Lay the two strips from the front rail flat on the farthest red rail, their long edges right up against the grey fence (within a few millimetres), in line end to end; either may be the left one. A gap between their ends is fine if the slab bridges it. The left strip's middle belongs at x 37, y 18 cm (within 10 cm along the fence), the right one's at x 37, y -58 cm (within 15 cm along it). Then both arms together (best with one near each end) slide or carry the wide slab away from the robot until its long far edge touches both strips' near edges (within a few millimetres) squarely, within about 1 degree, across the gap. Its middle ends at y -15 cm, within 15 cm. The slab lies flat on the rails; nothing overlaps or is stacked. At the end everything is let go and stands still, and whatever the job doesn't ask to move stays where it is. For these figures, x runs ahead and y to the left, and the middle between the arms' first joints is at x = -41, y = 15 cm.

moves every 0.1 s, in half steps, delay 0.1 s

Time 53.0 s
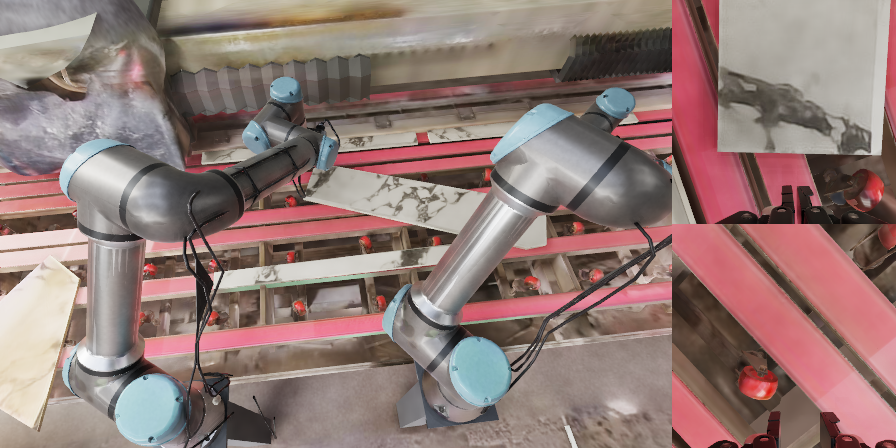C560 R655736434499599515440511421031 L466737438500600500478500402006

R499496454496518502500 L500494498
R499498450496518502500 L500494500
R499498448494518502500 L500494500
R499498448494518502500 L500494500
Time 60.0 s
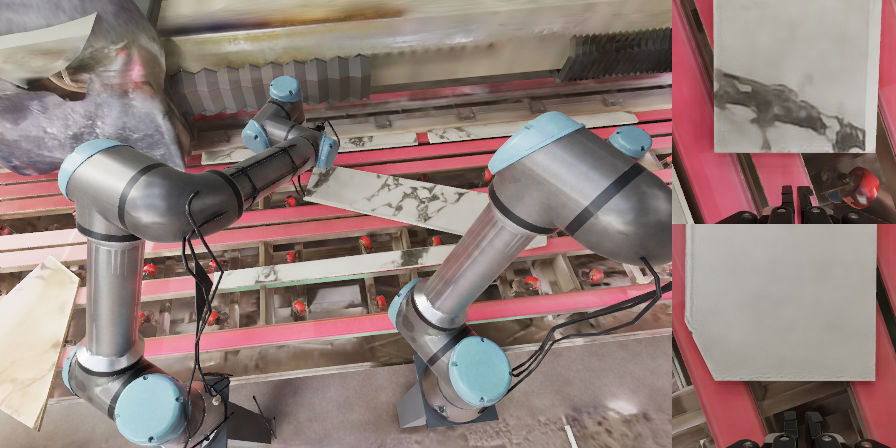C560 R653737393500600500523500597010 L466736437500600500477500403006

R490520468 L504520466
R490522468 L504520464
R490520468 L504520466
R490518472 L504518468
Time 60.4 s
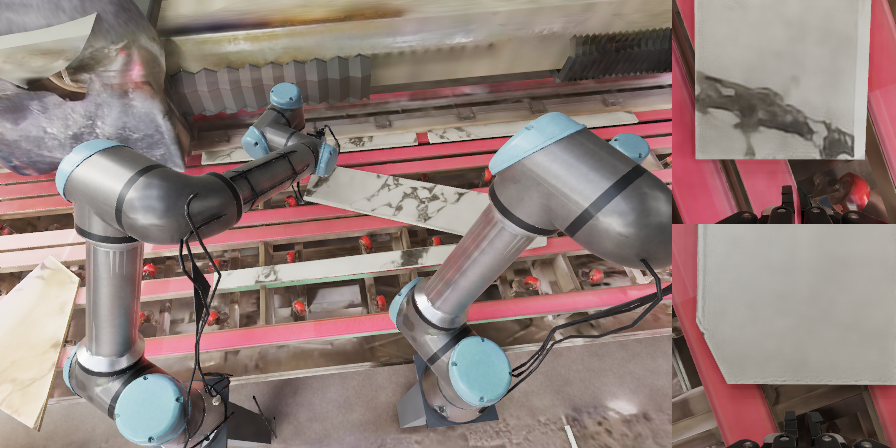C560 R652739389500600500523500597010 L466739434500600500477500403006

R492518474 L502518470
R492516476 L502516474
R494514478 L502514476
R494510484 L502510482
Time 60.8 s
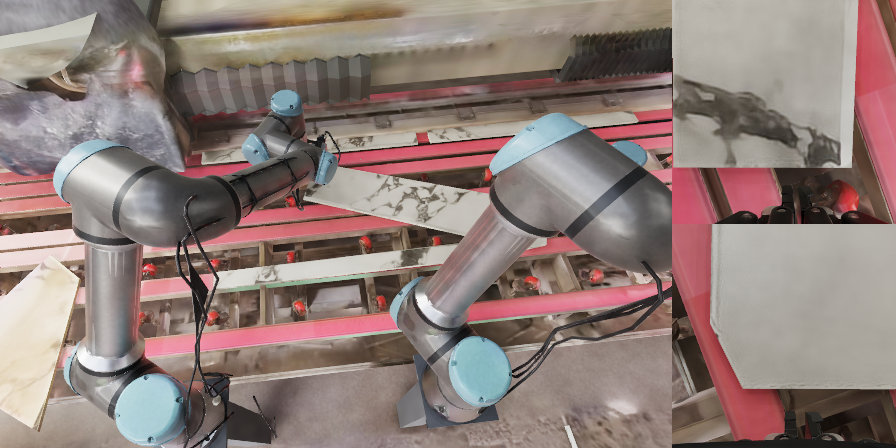C560 R651741386500600500523500597010 L467741430500600500477500403006

R496512490 L502512488
R498512494 L502512492
R498514498 L502514496
R500516500 L502516496
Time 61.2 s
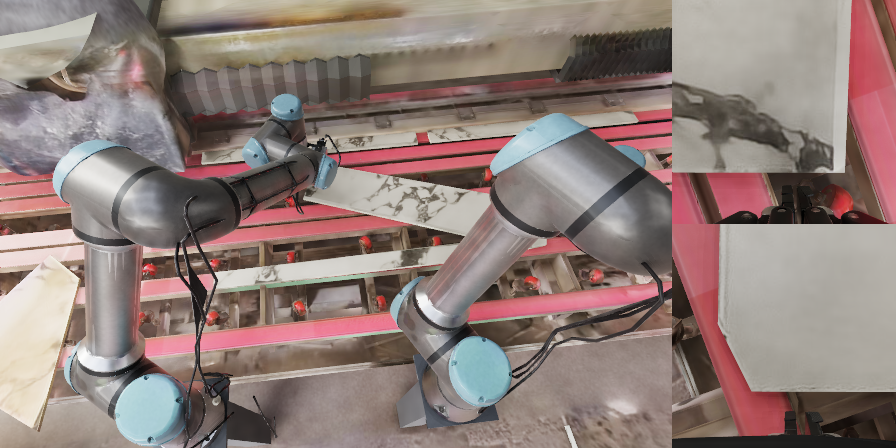C560 R650742385500600500523500597010 L467742428500600500477500403006

R498518500 L500516498
R498516500 L500516498
R498514500 L500514498
R498514500 L502514498
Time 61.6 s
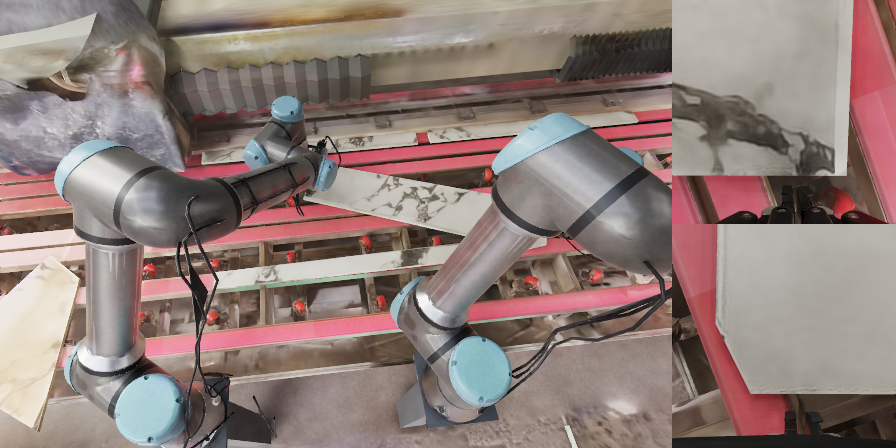C560 R650744385500600500523500597010 L467743428500600500477500403006

R498512500 L502514496
R498512500 L502514496
R496510502 L504512496
R494508502 L504510496
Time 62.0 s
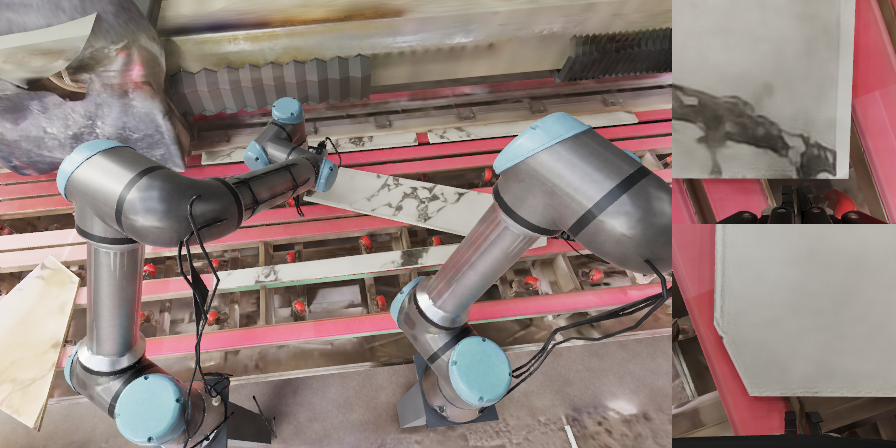C560 R650745384500600500523500597010 L467744428500600500477500403006

R492506502 L506508496
R492506502 L506506496
R492504502 L506504496
R490504502 L506504496
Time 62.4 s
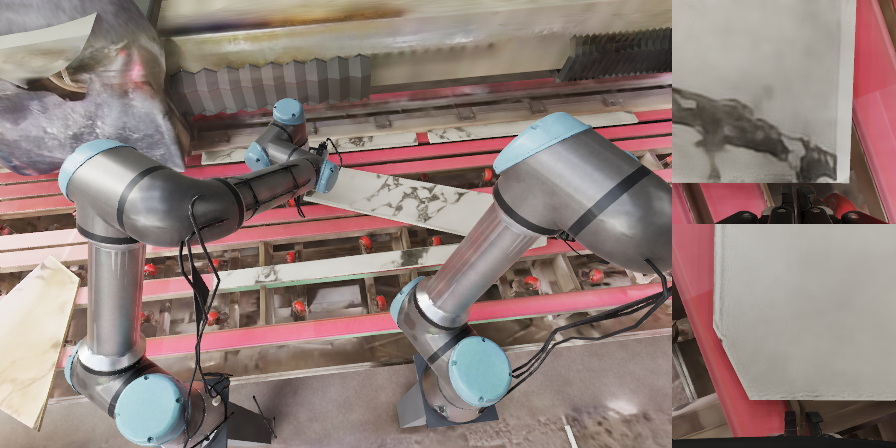C560 R650745385500600500523500597010 L468745428500600500477500403006

R490504504 L508504496
R490502504 L508504496
R490502504 L508504498
R492502504 L506502498
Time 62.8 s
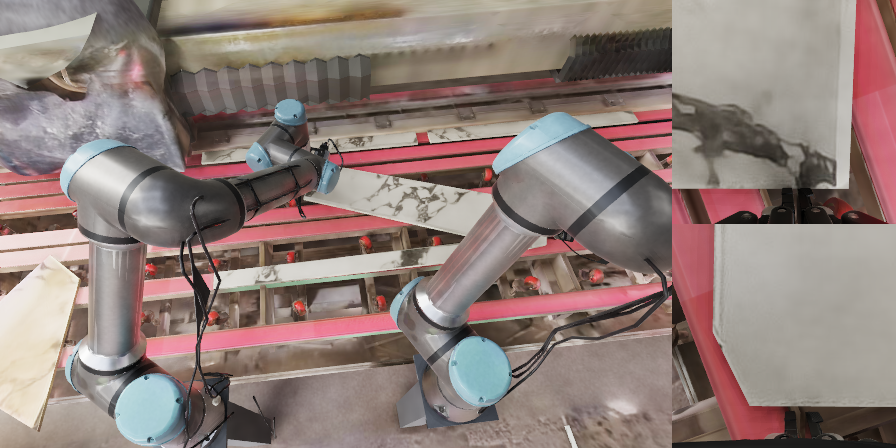C560 R649746385500600500523500597010 L469745428500600500477500403006

R494500502 L506502498
R496500502 L506502498
L506502498
L506502498
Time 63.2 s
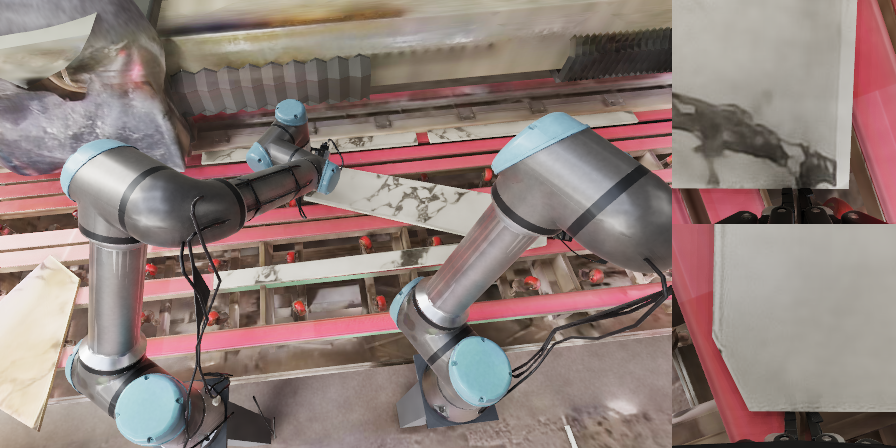C560 R648746385500600500523500597010 L469745428499600500477500403006

L506502498
L506502498
L506502498
L506502498
R498500500 L506500498
R494500502 L506500498
R494498502 L506498498
R496496500 L506496498
R496496500 L506496498
R496494500 L506494498
R496496502 L506494498
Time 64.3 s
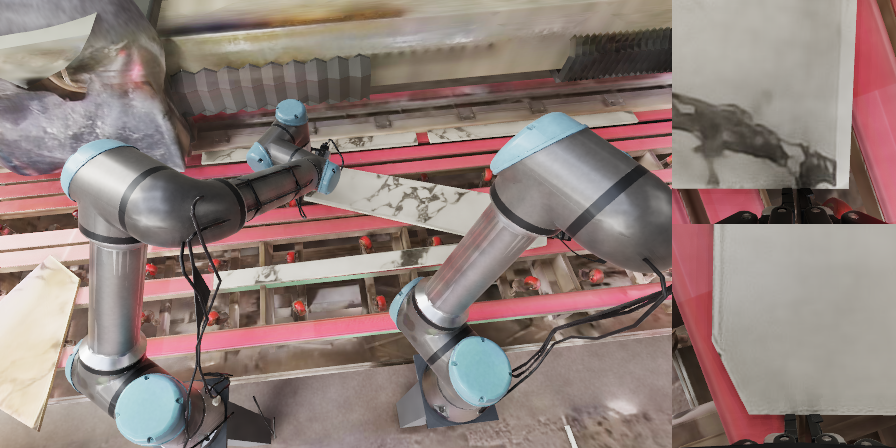C560 R647746385501600500523500597010 L469745428499600500477500403006

R496496506 L506494500
R498498512 L504494500500498498500
R498498518 L504494500
R498498524500496502500 L504494500
R498500526 L502494500500496498500
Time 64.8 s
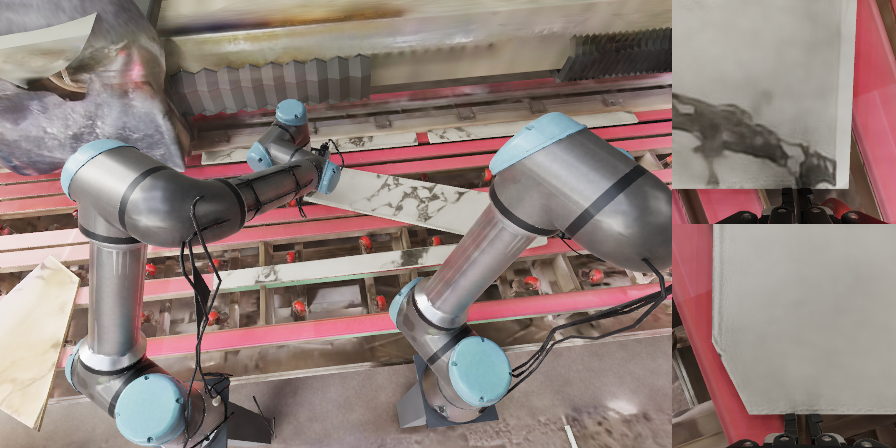C560 R647745386501600500523500597010 L469745427499600500477499403006

R496502528 L500494502
R496502528500494502500 L500494502
R496502530 L500494502500496498500
R496502530 L500494502
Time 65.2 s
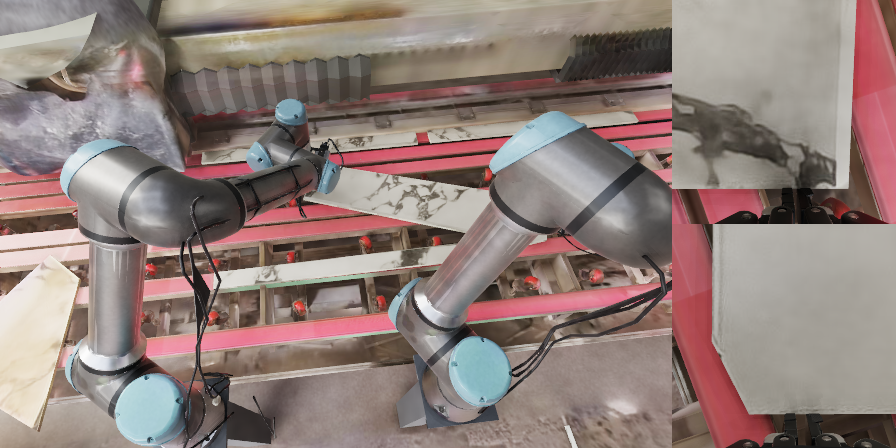C560 R648745389501600500522500598010 L468745427499600499479499402006

R496502530500494502500 L500494502500496498500
R500500500500500500500 L500500500500500500500
R500500500
R500502494 L498500500
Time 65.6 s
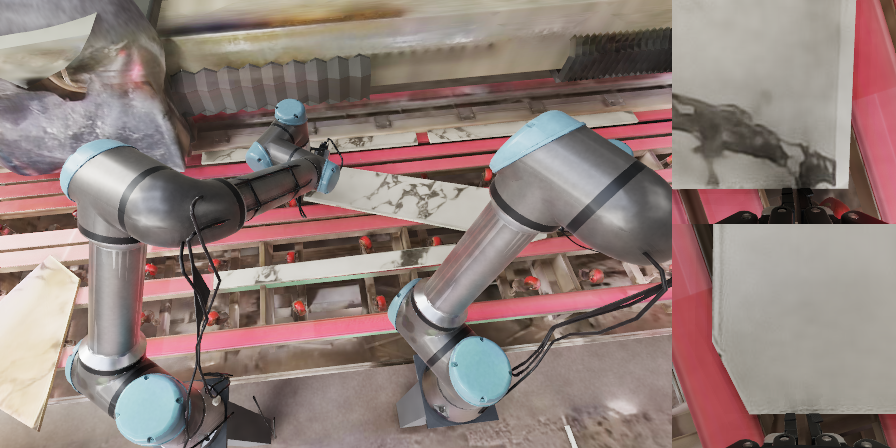C560 R648745391501600500520500598010 L468745427499600499480499402006

R502502494 L496500500
R504502496 L494498500
R504504496 L494498500
R504502498 L494498502
